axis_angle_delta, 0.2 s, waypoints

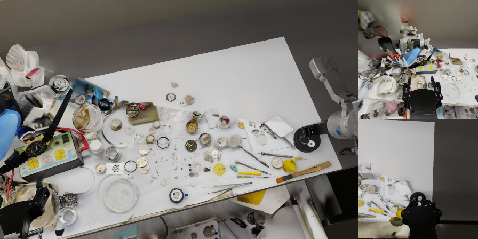R 350 -326 37, 34 -7 -94, -18 -98 0, 14. L 460 311 159, 81 -10 -58, -14 -99 -2, 70. Camera 194 105 847, 36 -18 -92, -45 -90 0

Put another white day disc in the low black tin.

right position: 0.0 0.0 0.0; rotation: 0.65 -0.63 0.42 0.1; gripper: 2.9
left rotation: 0.81 -0.33 0.49 0.1
